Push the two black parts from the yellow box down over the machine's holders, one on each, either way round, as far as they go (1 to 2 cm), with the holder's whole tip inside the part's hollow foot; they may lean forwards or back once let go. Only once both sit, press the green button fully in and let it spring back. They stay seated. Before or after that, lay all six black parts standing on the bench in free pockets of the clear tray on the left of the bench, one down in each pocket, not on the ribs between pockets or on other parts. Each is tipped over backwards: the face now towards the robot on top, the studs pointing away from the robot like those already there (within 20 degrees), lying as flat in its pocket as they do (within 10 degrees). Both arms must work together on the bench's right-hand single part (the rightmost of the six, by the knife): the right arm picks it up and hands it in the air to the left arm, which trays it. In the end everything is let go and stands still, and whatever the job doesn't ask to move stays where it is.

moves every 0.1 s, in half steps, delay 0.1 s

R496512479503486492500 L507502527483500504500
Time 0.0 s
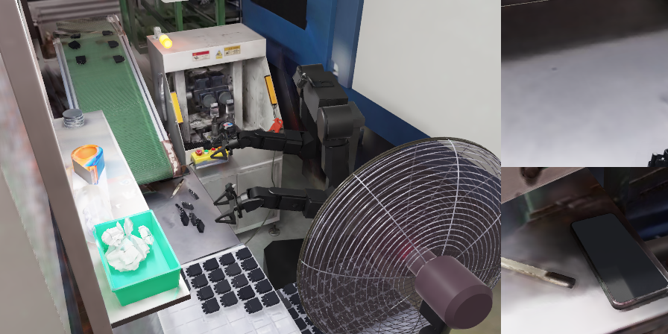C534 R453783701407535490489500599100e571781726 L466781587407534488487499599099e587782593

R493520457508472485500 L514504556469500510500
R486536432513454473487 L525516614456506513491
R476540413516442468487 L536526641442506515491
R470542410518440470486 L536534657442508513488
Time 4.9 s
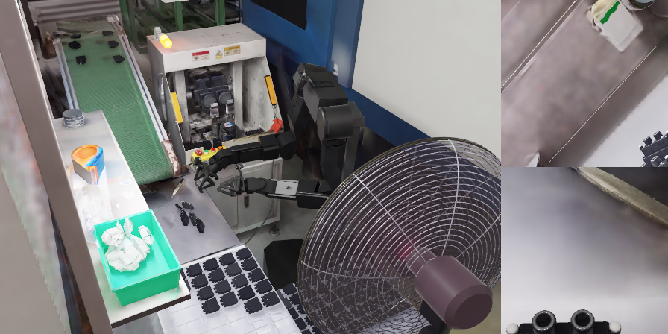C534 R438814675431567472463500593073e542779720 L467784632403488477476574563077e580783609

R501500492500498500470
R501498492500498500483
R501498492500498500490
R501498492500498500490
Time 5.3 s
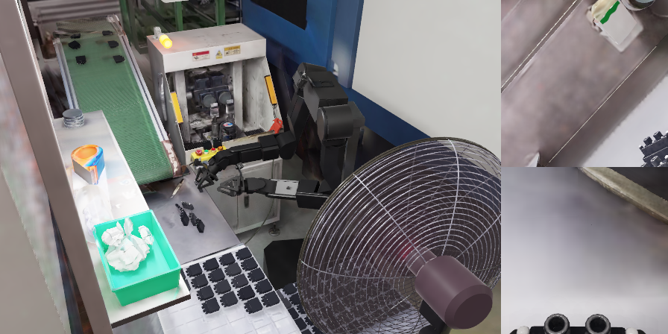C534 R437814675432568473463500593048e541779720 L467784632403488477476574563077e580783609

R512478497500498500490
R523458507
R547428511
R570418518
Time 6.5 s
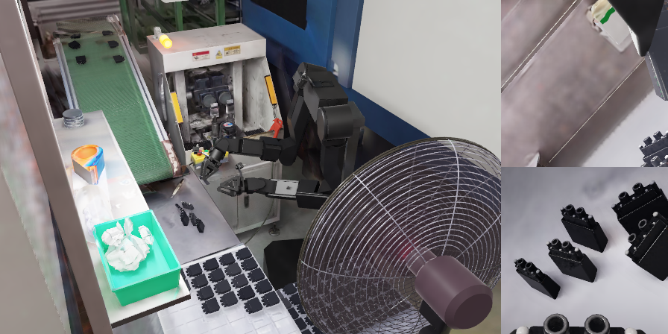C534 R449784644455562436469557576048e540779702 L467784632403488477476574563077e580783609

R496480429470498478490e470486476
R492488461480500486490e469490509
R496506498
R497514510
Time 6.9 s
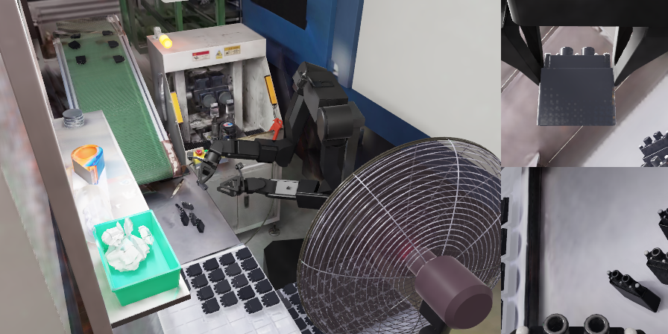C534 R448779629464553423476575562048e535776696 L467784632403488477476574563077e580783609

R499510510
R499508510
R499508510
R499508510
R499506510
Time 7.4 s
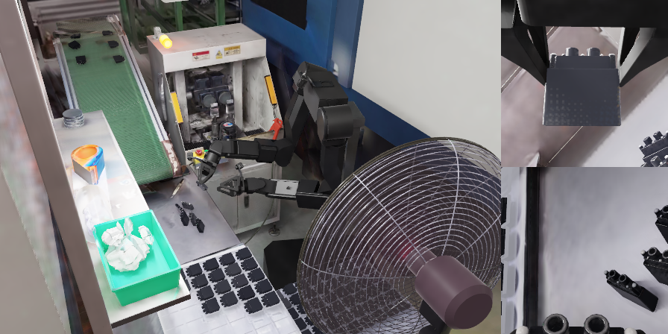C534 R448780630464553423477575562048e534776697 L467784632403488477476574563077e580783609

R499506506
hold
hold
hold
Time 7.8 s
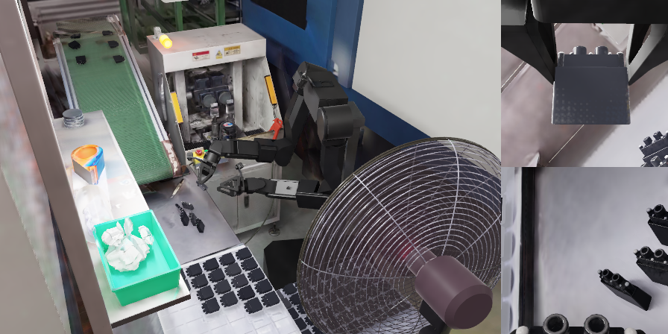C534 R448781631464554424477574563048e534776697 L467784632403488477476574563077e579783609

hold
L474502495
L449502490
L429494486
L424480477e415494468
L444484481e432492464
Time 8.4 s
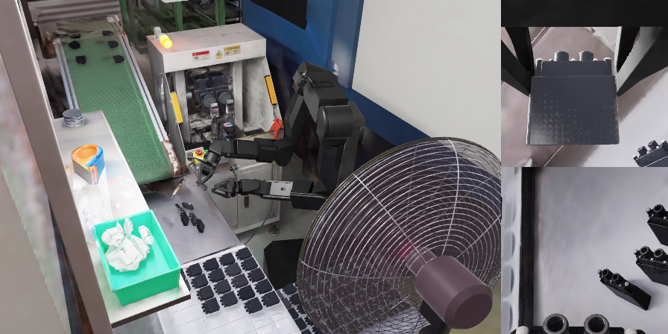C534 R448781631464554424477574563048e534776697 L459785631403490477478574564077e573783608

L462486496493504505500
L483496490498500502477
L491502495498500500477
L494494495498500502471e482496478
